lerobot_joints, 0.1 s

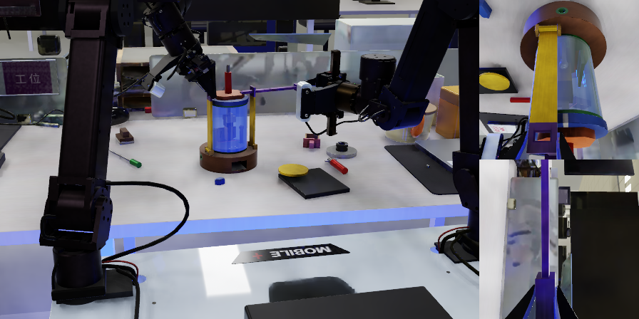R joints 14 99 33 69 -17 -90, 424 -140 153, 85 53 0, 0 0 100, 13. L joints -24 112 109 -66 23 -126, 391 62 162, 9 -50 -86, 99 17 1, 20. Camera -726 238 437, 92 -19 -35, -20 -98 1
{"right_j1.pos": 14.3, "right_j2.pos": 98.5, "right_j3.pos": 32.8, "right_j4.pos": 68.6, "right_j5.pos": -17.0, "right_j6.pos": -90.4, "right_grip.pos": 15, "left_j1.pos": -23.5, "left_j2.pos": 111.5, "left_j3.pos": 109.5, "left_j4.pos": -66.5, "left_j5.pos": 23.1, "left_j6.pos": -126.3, "left_grip.pos": 23}

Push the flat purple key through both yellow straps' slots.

{"right_j1.pos": 15.7, "right_j2.pos": 98.7, "right_j3.pos": 33.1, "right_j4.pos": 68.3, "right_j5.pos": -15.9, "right_j6.pos": -90.4, "right_grip.pos": 0, "left_j1.pos": -23.5, "left_j2.pos": 111.5, "left_j3.pos": 109.5, "left_j4.pos": -66.5, "left_j5.pos": 23.1, "left_j6.pos": -126.3, "left_grip.pos": 20}
